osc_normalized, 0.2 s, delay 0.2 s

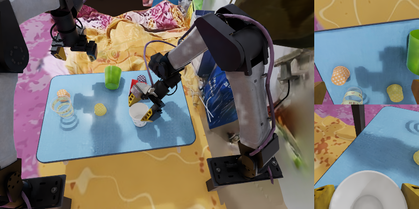R 236 -9 82, -46 75 -48, 86 51 -1, 71. L 458 200 137, 1 2 -100, -9 -100 -3, 94. Camera -101 -4 662, 52 -11 -84, -12 -99 6

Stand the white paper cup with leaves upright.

[0.000, 0.000, 0.000, 0.000, 0.000, 0.000, -0.47, -0.003, -0.002, -0.007, 0.005, -0.005, 0.000, -0.99]
